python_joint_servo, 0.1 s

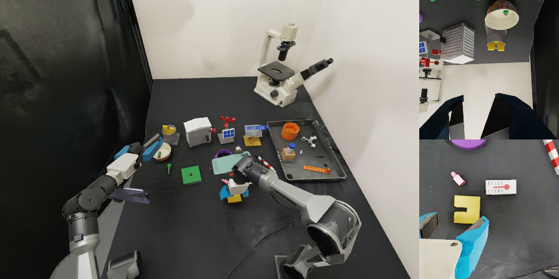R joints 41 88 -64 -11 58 173, 266 -101 45, 19 4 -98, 14 -99 -2, 85. L joints 22 53 -57 -38 52 -4, 331 257 269, 87 -16 -47, 18 98 -1, 83. Camera -112 -6 858, 66 1 -75, 1 -100 -1
right.servo_j([0.721, 1.539, -1.117, -0.186, 1.009, 3.018])
right.gripper.move(0.085)
left.servo_j([0.385, 0.933, -0.999, -0.655, 0.916, -0.068])
left.gripper.move(0.083)

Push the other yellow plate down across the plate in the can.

right.servo_j([0.712, 1.569, -1.079, -0.192, 0.969, 3.028])
left.gripper.move(0.085)
